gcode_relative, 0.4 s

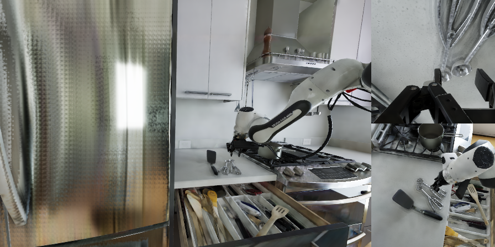R 608 120 103, 42 -20 -89, 44 90 0, 47. Camera -57 720 380, 94 -34 -9, -33 -94 3

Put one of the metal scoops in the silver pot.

G91 G1 X11.1 Y-6.4 Z-34.8 A0.0 B-0.2 C-2.6 S51.3
